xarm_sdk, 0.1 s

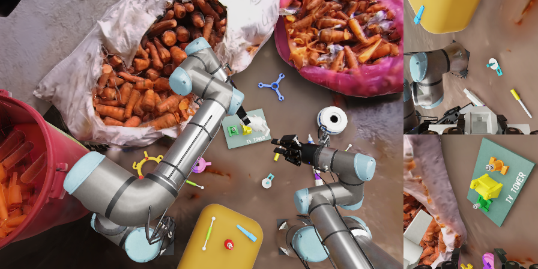R 349 -188 222, 34 71 -61, -58 -35 -73, 41. L 432 -65 291, -60 -56 -57, 61 15 -78, 35. Camera 139 92 1265, 24 0 -97, 0 -100 0
right.set_servo_cartesian([348.5, -188.5, 221.9, -130.0, 17.0, -39.5])
right.set_gripper_position(400)
left.set_servo_cartesian([431.9, -64.7, 291.2, -126.3, 14.7, 122.7])
left.set_gripper_position(342)

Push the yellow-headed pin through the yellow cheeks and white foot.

right.set_servo_cartesian([332.3, -217.5, 131.8, -152.1, 0.0, -37.0])
right.set_gripper_position(255)
left.set_servo_cartesian([450.0, -84.4, 250.3, -135.0, -6.3, 138.2])
left.set_gripper_position(3)
